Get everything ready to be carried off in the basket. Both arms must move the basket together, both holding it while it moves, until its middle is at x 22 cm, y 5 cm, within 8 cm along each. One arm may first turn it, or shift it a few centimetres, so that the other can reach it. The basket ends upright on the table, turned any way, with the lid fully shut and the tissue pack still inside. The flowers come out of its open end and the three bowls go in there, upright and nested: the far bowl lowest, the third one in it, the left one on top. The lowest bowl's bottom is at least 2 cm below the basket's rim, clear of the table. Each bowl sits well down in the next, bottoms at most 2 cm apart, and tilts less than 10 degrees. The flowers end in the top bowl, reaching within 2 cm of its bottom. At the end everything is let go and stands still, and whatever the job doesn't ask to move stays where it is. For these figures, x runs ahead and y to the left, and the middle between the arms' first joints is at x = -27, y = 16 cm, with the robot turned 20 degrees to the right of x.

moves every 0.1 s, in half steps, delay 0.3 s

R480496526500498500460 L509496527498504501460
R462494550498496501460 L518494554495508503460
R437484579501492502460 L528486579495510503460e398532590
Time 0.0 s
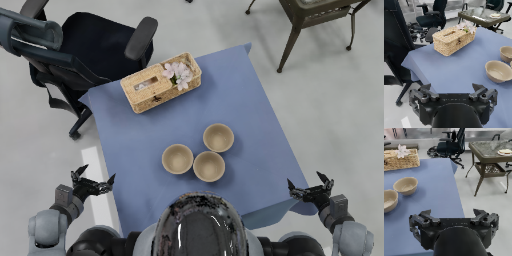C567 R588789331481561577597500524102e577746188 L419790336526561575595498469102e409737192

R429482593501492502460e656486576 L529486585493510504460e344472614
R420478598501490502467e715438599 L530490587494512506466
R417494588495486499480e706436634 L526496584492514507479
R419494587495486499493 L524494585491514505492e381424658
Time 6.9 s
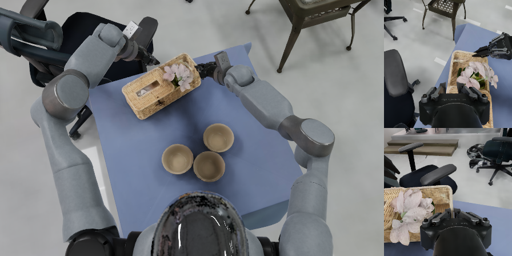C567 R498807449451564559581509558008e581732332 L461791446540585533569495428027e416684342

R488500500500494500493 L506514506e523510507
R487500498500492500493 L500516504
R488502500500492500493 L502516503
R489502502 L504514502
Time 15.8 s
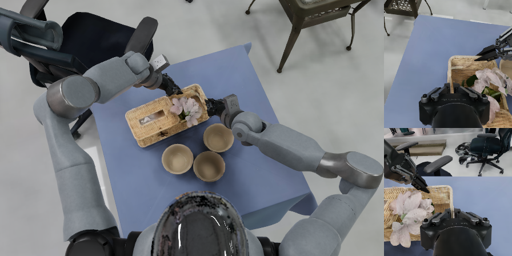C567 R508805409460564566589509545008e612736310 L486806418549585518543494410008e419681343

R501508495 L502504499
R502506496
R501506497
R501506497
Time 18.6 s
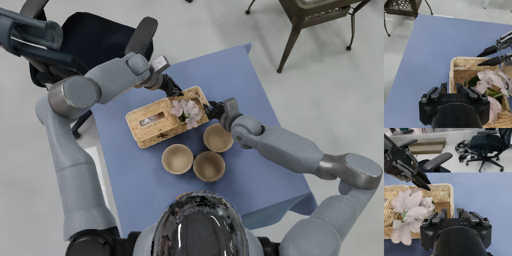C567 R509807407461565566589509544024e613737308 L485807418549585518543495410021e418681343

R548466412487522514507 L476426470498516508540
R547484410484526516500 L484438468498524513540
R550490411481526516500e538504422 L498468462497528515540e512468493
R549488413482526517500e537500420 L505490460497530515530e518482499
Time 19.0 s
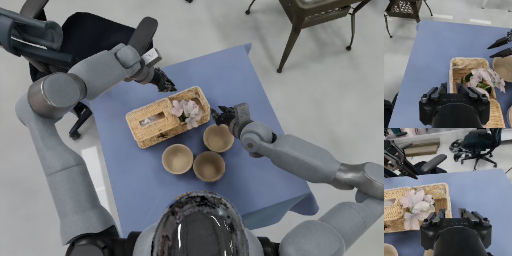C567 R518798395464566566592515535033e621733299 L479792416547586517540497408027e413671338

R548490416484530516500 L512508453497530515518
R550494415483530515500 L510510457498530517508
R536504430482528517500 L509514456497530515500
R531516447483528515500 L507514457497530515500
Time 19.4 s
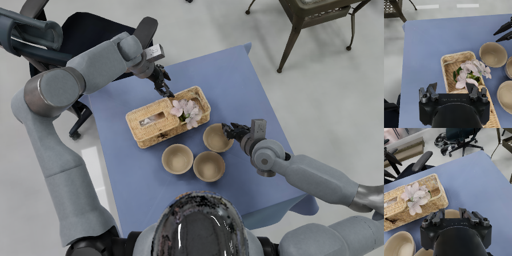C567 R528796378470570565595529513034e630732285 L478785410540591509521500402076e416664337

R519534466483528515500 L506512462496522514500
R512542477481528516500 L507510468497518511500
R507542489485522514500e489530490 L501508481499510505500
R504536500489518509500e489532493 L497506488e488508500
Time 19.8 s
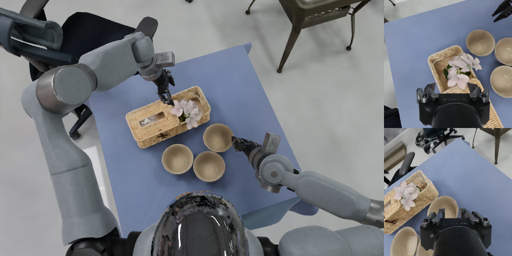C567 R536798365475575562591540488034e634729276 L480786403531595501500501400080e422661337

R503524501493510504500 L495506491e487510501
R501508502 L500508488
L502510487
L500508488
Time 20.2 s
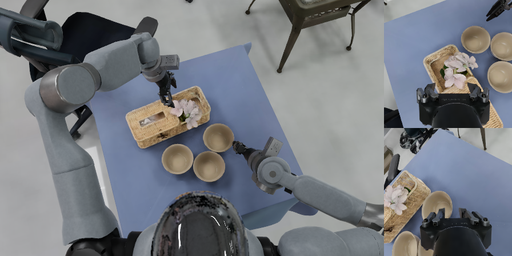C567 R537805363477578558584545472034e632733274 L480786401528596500494502400080e424660337

L500508488
L500508488
L500508488
L500508488
L499508491
L500504496
hold
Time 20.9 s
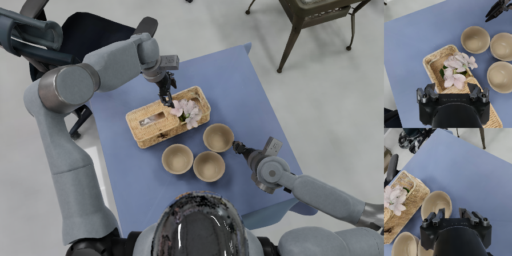C567 R537805363477579557584545471034e632733274 L480787401528596500494501400080e423661337

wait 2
R492518507500504500500 L510528497
R484538516 L522554494
R480546517500504500500 L525564492
R484544521 L522556499
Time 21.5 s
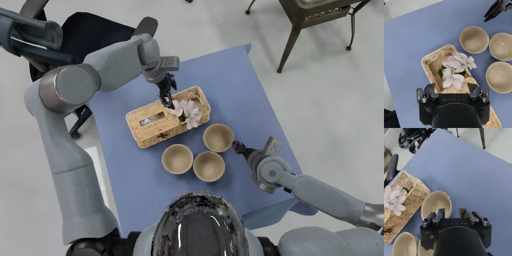C567 R537806363478579558584545470034e631734275 L481788400528596499494501400080e424662338

R487538521 L516550504e500546516
R491534524 L515548503e495548515
R496520514500500500494 L509526504500500500494
R498506504500500500494 L502506503500500500494
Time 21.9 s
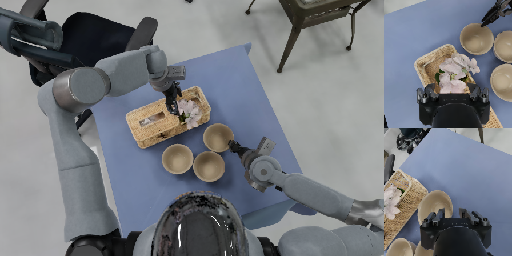C567 R534814367479578558583545469034e627740278 L485800398527596498494500400080e427668342

R497500499500500500488e497508495 L500496507502500499488
R497500499500500500488e497508495 L499498505502500499488
R497500499500500500488 L499498505502500499488
R498498501500500500488 L499498503500500500488
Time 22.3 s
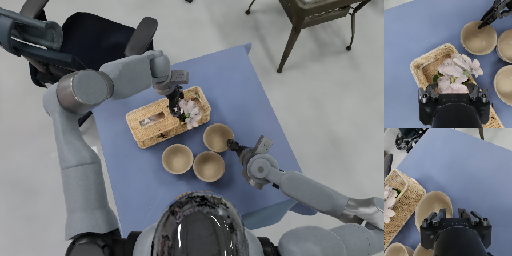C567 R533817370479579558583545468028e626742279 L487805398527596498494499400075e427674343

R498498501500500500490 L499498503500500500488
R498498501500500500492 L499498503502500499488
R497498499500500500495 L499498503502500499488
R497500499500500500495 L499498503500500500488
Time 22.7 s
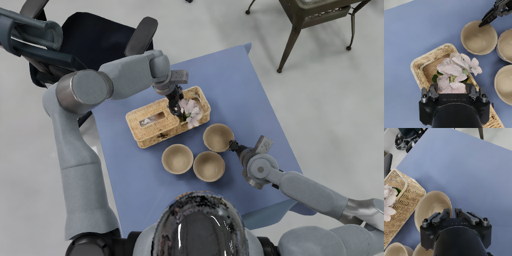C567 R533817370479579558583545468011e625743278 L487805398528596498494500400064e427674343

L499498503500500500494
L500498504500500500494
L499498503500500500494
R500470507500500500504 L499476503502500499504
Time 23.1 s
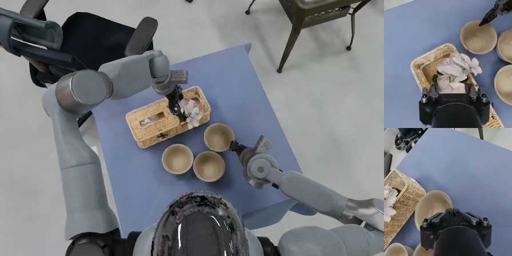C567 R533817370480579558583545468004e625743278 L487805398528596498494500400062e426674343

R502442515 L501454502
R502402520 L500426504
R502384515 L502414503
R498396513e506488503 L502410503e475460477
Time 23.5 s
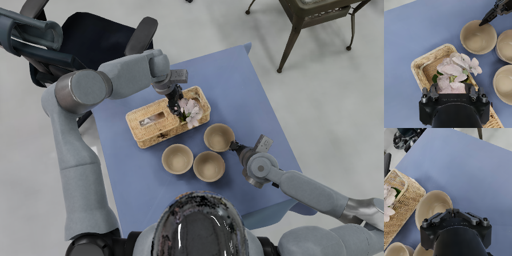C567 R534815370480580557583545467004e626743279 L486803398528596498494500400062e426672342

R497416511e501496502 L501410502e473464478
R496456505 L503440501
R495480503 L502468503
R497496499 L499488498
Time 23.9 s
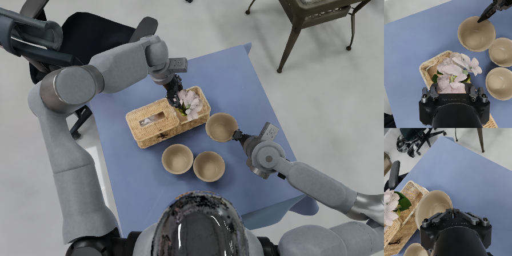C567 R535796372480579557583544467004e627739281 L486786398528596498494500400062e423664339

R497496499 L498486501
R498496501 L499484503
R498496501 L499484503
R498496501 L499484503
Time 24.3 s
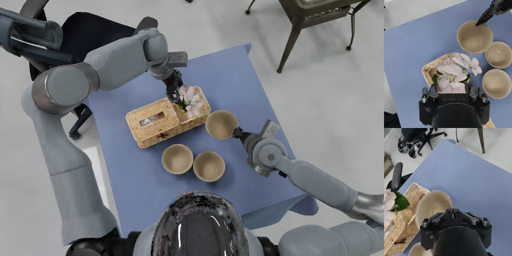C567 R534793372480579558583545468004e627739281 L487780398528596498494500400062e421660337

R498496501 L499488503
R498496501 L499494503
R498496501
hold
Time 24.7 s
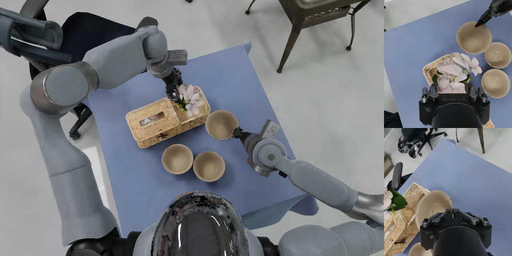C567 R534793372480579558583545468004e627739281 L487777399528596498494500400062e421659336

hold
hold
hold
hold
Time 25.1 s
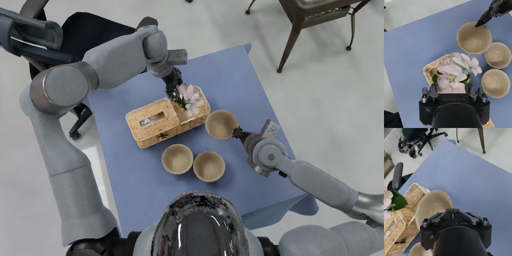C567 R534792372480579558583545468004e627739281 L486777399528596498494500400062e420659336

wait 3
L476484502
L450468506
R479492519 L414474516
R459484540 L395488518501502502500
R439486559 L384496519
R434492566 L388494522500502500500
R432496570 L407496520
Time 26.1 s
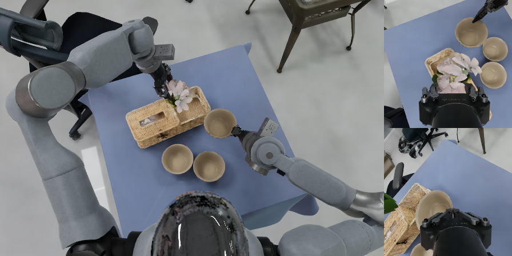C567 R531791375480579558583545468004e625740285 L475772400528596498493500400062e415657333

R433500572 L425498518
R435506571 L463500508e481512495
R434508569 L486502504e487510498
R453530551
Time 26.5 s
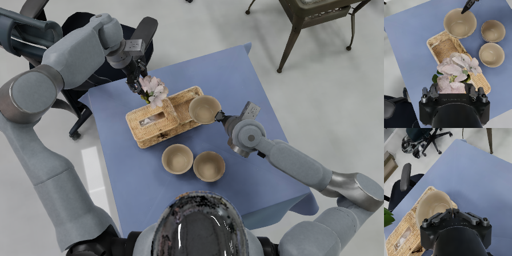C567 R518789387479579558583546468004e612747300 L454771403528596497491500400062e407658329

R470552536
R492566514 L497504499
R501566502 L497504499
R505556497
